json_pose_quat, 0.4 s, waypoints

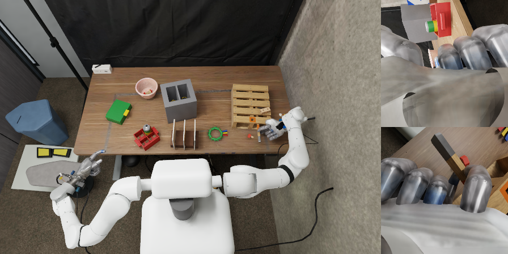R 429 -473 65, -8 90 -43, 12 43 89, 11, tips -44 -159 215, -46 -192 218, -19 -163 137, 2 -167 131, 22 -172 125. L 272 461 130, 23 -97 7, 75 13 -65, 91, tips -54 115 214, -58 225 215, -11 152 136, 10 155 132, 31 158 127. Camera -188 -30 1350, 46 -1 -89, -4 -100 -1
{"right": {"position": [0.429, -0.473, 0.065], "rotation": [0.067, -0.029, -0.844, -0.531], "gripper": 0.011, "thumb": [-0.044, -0.159, 0.215], "index": [-0.046, -0.192, 0.218], "middle": [-0.019, -0.163, 0.137], "ring": [0.002, -0.167, 0.131], "little": [0.022, -0.172, 0.125]}, "left": {"position": [0.272, 0.461, 0.130], "rotation": [0.380, 0.211, 0.650, -0.623], "gripper": 0.091, "thumb": [-0.054, 0.115, 0.214], "index": [-0.058, 0.225, 0.215], "middle": [-0.011, 0.152, 0.136], "ring": [0.010, 0.155, 0.132], "little": [0.031, 0.158, 0.127]}}

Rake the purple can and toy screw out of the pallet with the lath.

{"right": {"position": [0.414, -0.483, 0.064], "rotation": [0.071, -0.031, -0.845, -0.530], "gripper": 0.000, "ring": [0.001, -0.167, 0.131]}, "left": {"position": [0.273, 0.461, 0.130], "gripper": 0.092, "thumb": [-0.054, 0.116, 0.214]}}
